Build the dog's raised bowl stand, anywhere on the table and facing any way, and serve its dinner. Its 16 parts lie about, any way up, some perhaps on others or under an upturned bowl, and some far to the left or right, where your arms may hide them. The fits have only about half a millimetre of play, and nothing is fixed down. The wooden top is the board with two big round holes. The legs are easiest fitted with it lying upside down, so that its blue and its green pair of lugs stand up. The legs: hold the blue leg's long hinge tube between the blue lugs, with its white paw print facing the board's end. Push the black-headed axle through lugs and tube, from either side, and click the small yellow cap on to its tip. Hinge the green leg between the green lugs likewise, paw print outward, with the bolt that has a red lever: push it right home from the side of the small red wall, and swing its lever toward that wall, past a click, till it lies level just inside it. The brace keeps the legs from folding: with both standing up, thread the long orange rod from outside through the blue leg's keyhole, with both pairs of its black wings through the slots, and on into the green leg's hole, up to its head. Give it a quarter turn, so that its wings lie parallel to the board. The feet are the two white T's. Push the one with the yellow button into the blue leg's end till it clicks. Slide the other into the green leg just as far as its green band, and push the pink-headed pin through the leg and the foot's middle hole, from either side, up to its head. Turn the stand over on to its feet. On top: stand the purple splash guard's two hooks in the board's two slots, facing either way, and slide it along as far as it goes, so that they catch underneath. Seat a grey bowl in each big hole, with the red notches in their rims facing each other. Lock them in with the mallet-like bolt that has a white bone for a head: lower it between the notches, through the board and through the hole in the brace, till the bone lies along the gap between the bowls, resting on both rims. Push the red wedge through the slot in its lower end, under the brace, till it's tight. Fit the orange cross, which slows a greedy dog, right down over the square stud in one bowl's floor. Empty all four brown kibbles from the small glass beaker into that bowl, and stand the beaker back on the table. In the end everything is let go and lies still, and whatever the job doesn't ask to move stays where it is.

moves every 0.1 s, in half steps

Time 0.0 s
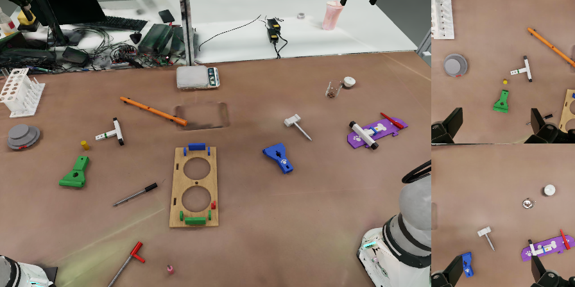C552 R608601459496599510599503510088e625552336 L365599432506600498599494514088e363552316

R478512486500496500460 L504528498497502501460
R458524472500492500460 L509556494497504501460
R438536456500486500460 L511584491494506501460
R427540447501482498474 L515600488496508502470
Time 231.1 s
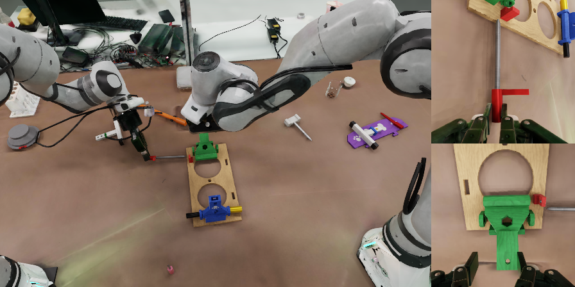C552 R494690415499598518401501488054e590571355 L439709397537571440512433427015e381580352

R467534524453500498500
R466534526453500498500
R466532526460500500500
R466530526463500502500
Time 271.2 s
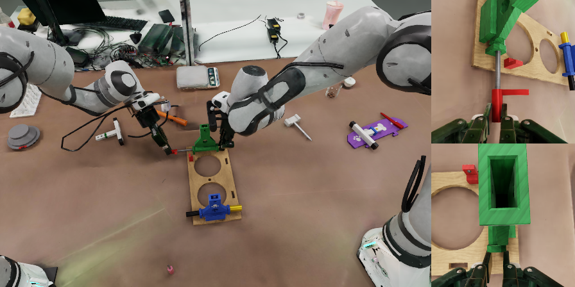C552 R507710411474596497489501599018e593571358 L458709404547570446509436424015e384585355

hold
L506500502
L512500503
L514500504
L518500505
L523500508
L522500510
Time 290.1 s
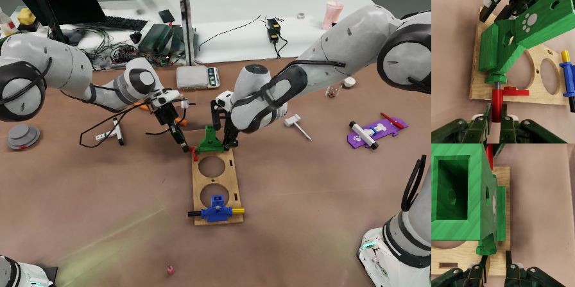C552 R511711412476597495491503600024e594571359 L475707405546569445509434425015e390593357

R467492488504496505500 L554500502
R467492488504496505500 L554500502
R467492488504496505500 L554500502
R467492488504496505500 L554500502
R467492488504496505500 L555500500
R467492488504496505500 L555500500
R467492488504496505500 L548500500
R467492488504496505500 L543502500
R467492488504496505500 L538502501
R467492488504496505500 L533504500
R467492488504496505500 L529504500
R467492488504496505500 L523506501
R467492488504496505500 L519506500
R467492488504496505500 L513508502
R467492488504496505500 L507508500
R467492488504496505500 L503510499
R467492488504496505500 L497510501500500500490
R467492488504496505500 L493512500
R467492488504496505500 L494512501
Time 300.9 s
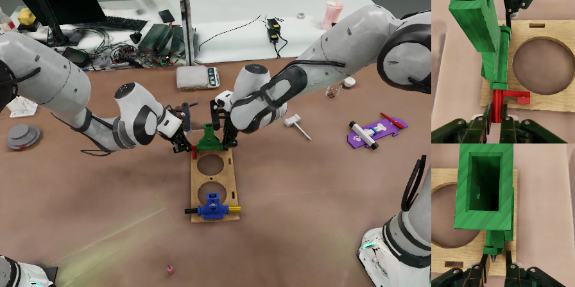C552 R510711412476597495491502600024e594571359 L476708409541590511511507401015e394572340

R473496490504496505500 L524490489507506500490
R473496490504496505500 L524490489507506500490
R473496490504496505500 L524490489507506500490
R473496490504496505500 L524490489506506499490
R473496490504496505500 L524490489506506499490
R473496490504496505500 L524490489506506499490
R473496490504496505500 L512496496503504499490
R473496490504496505500 L499500502500500500490
R473496490504496505500
R474496488502496504500
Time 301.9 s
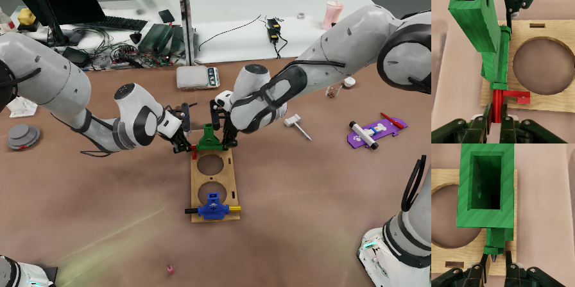C552 R510711412475597496491502600024e594571359 L476708409541590511512507401015e394572340

R474496488502496504500 L502500501502502501518
R474496488502496504500 L502500501502502501518
R474496488502496504500 L502500501502502501518
R481498490 L502500501502502501511
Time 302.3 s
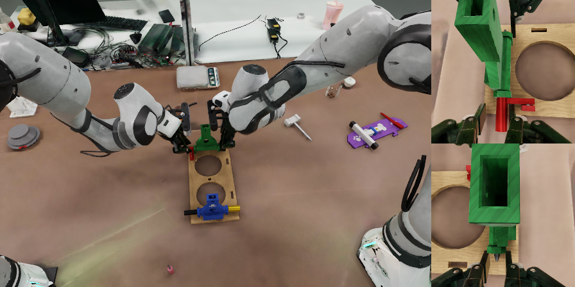C552 R507710411474597496489502599024e594571358 L476708409541590512512507401034e394572340

R494504498
R497504501 L505500496
R497504501 L505500496
R497504501 L505500496
R497504501 L505500496
R497504501 L505500496
R497504501 L505500496
R497504501 L505500496
R497504501 L505500496
R515482503 L494478494
R531460504 L484454492
R564428509502500494500 L463420497502508504500
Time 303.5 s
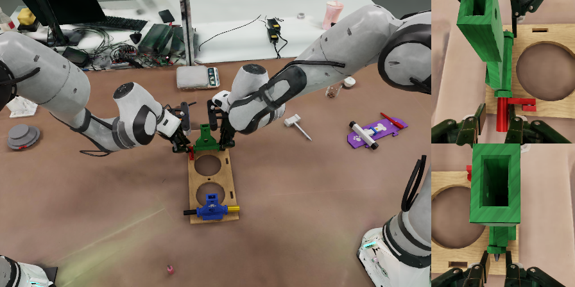C552 R507708411474596496489501599024e594570357 L476707410541590512512508401033e393571339

R597398509503500485500 L444390501502514508500
R622392508503498478500 L429394513498520513505
R638402505503500473500 L413414526498524521505
R645420505504500472500 L406440536499524523505
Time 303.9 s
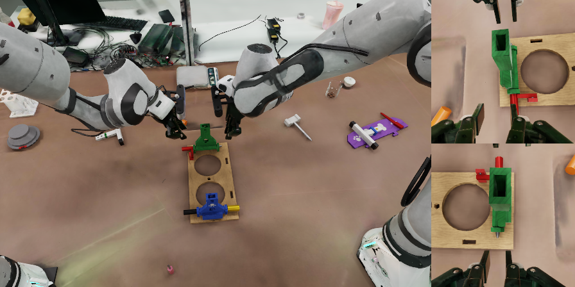C552 R514693413479598496488501599024e600563350 L471691414540591510504509401038e389564332

R625452503505500474500 L425472530498516521500
R623462507505502474500 L437486540497518519500
R624464508503502473500 L441490550498520521500
R631456512504502472500 L439486563497524522500
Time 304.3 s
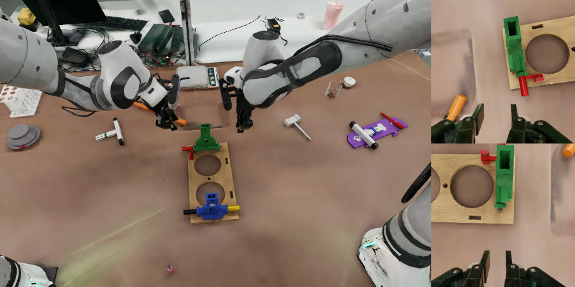C552 R524685413487599497487501599024e605558343 L464685420534594507495510401039e387562331

R617464512504502476500 L446492556497520519500
R610462511504504479500 L445496565498522521500
R608466507503504481500 L441500574499526523500
R607468506503502481500 L439502577498530525500
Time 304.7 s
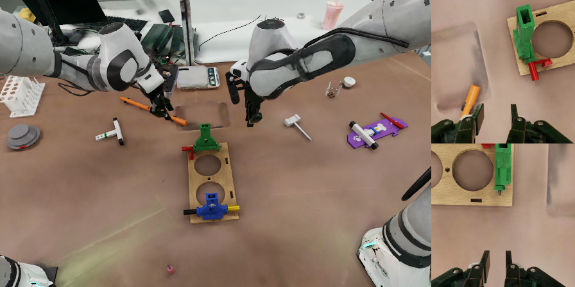C552 R531680414493600498488501599024e607555340 L460681426528596505487509401039e386563332

R594478507504502483500 L436502590500530526500
R580490505503502488500 L433500597500532526500
R568498502502502489500 L434502596500530526500
R564504501502502489500 L433504597498530525500
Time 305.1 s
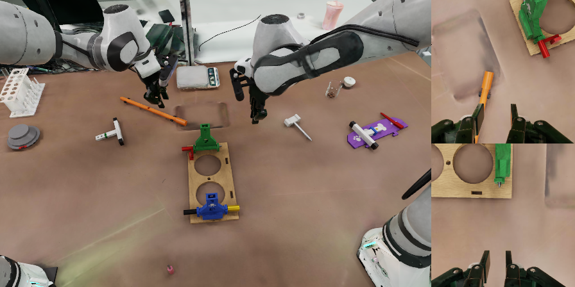C552 R535676415495600499488501599024e609554337 L454676439518598502472507404039e387568339

R561506502502502489500 L431506601500530526500
R560504504502502489500 L430510598498528525500
R553502504501502491500 L430520598498526525500
R535498502502502494500 L433530590499522523500
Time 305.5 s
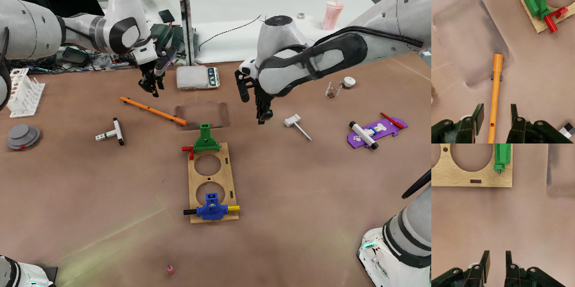C552 R541677415499600499489501599024e610553336 L448674450510600501460505408039e388575345

R517496499 L438538583498520521500
R504498498 L443538572500518519500
R497500498 L450534553499514516500
R494502498 L454536537498510513500
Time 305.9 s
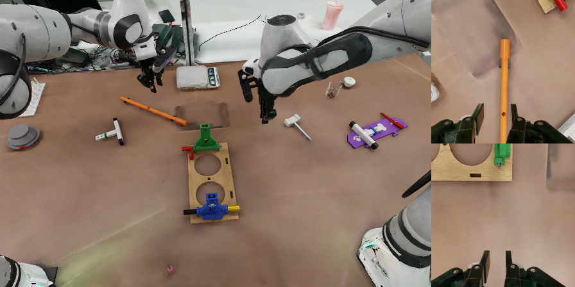C552 R544677415500600500489500599024e611553335 L445677459506600501455503411039e390583351

R493502500 L458538523499506512500
R493502500 L458540516498506511500
R493502500 L458540513499506512500
R493502500 L460538514499506512500
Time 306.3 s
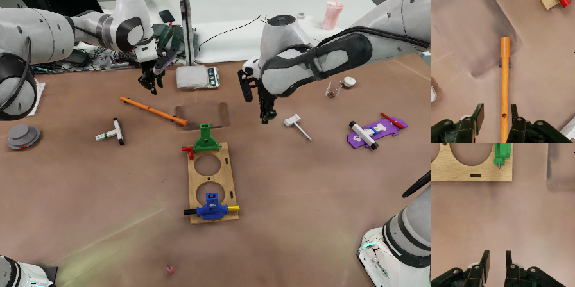C552 R543677415500600500489500599024e611553335 L445680459505600500454502411039e390585353

R494502501 L460538514501506510500
R494502501 L461538515501506510500
R496502502 L462534518501506510500
R496502502 L462530518502506508500
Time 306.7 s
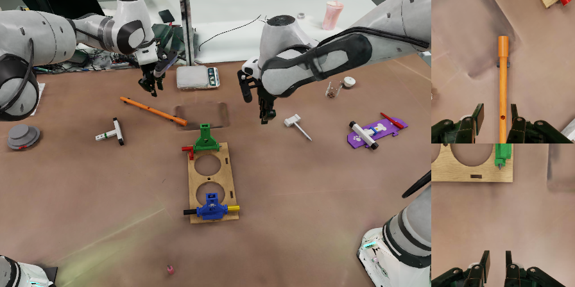C552 R543677415500600500489500599024e611553334 L445683459505600499454501411039e390586353

R498502503 L462524518503504509500
R498502503 L462522518503504509500
R498502503 L462520518502504508500
R498502503 L461520515502504508500
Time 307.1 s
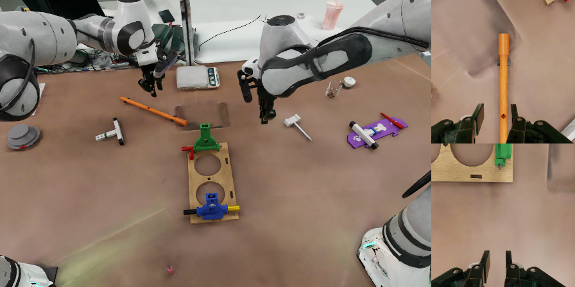C552 R543677415500600500489500599024e611553335 L443684459503600499453501412039e390587354

R498502503 L467518514500504507500
R498502503 L478514512501504506500
R498502503 L491506506
R498502503
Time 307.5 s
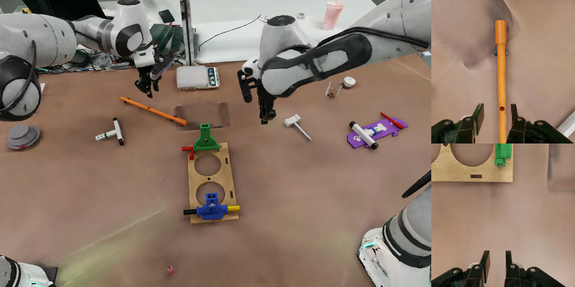C552 R543677415500600500489500599024e611553335 L440686461501600500452500412039e390588355

R498502503 L503496499
R498502503 L504496498
L504498498
L503498495
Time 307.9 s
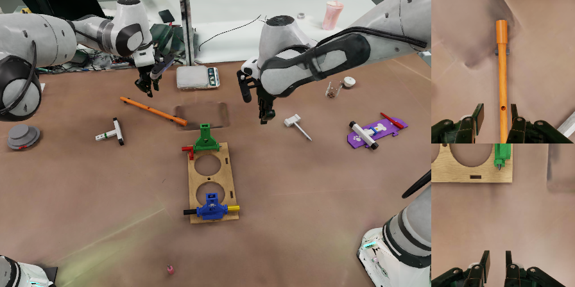C552 R543677415500600500489500599024e611553335 L440686461501600500452500412039e390588355

L502500497
L501500496
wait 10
L498526496
L496554495
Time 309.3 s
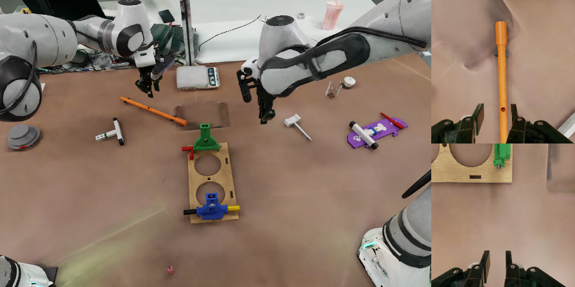C552 R543677415500600500489500599024e611553335 L440687461500600500451500413039e390588355

L496580495
L498596499
L501574503
L499566504501496498500
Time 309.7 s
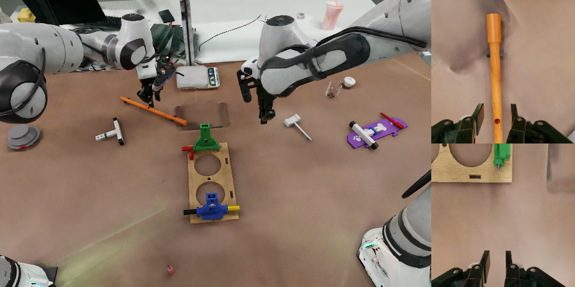C552 R543677415500600500489500599024e611553335 L439699459500600498451498413039e391592356

L500554507
L500550507
L502538508
L502536508
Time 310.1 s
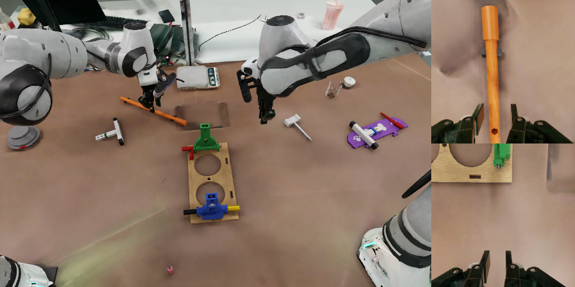C552 R543677415500600500489500599024e611553335 L439705459499600498451498413039e391595358

L503532509
L503530509
L503526509
L502524511
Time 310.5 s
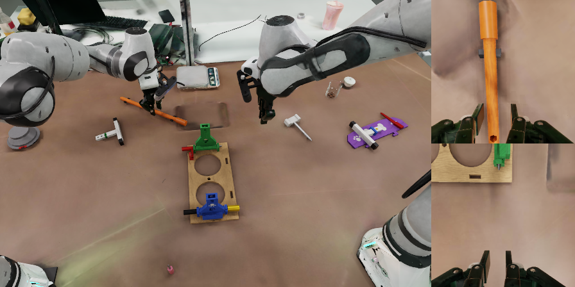C552 R543677415500600500489500599024e611553335 L439709458499600498451498413039e391596358

L502524511
L502520511
L502518511
L504516512
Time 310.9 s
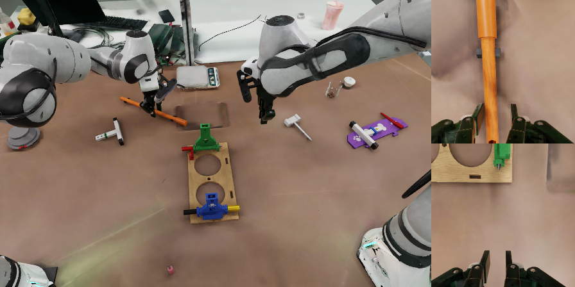C552 R543677415500600500489500599024e611553335 L439711458499600498451498413039e392597359

L504514512504496498500
L504512512504496498500
L504510512504496498500
L504508512504496498500
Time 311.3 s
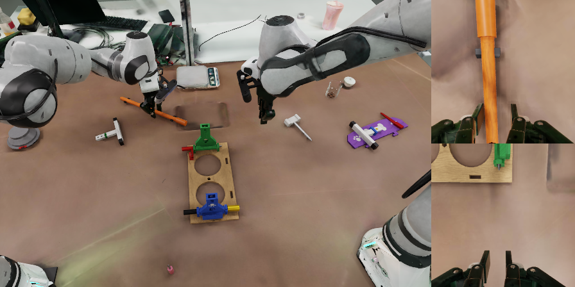C552 R543677415500600500489500599024e611553335 L439712458499600498451498413039e392598359

L504508512502496497500
L503506509
L503504507
L504502505
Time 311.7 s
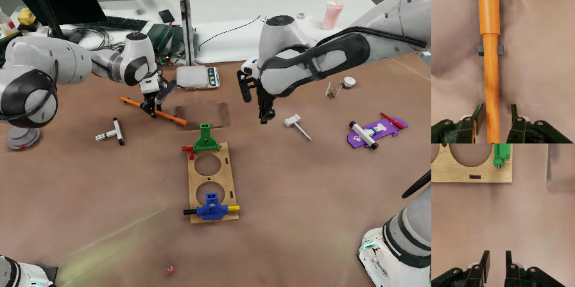C552 R543677415500600500489500599024e611553335 L438713459500600499452499412039e391598359

L505498503
L506498502
L506498502
hold
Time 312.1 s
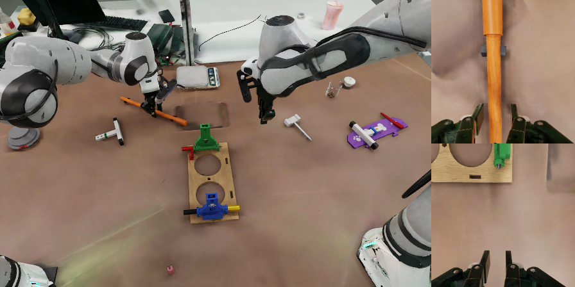C552 R543677415500600500489500599024e611553335 L439713460501600499452500412039e391599359

hold
hold
hold
hold
hold
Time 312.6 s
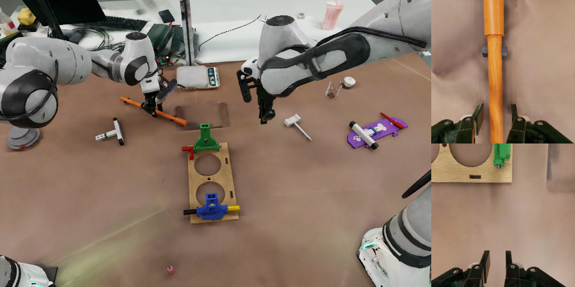C552 R543677415500600500489500599024e611553335 L439713460501600499452500412039e391599360

L499498497500500500462
L499498497500500500462
L499498497500500500462
L498498496500500500478
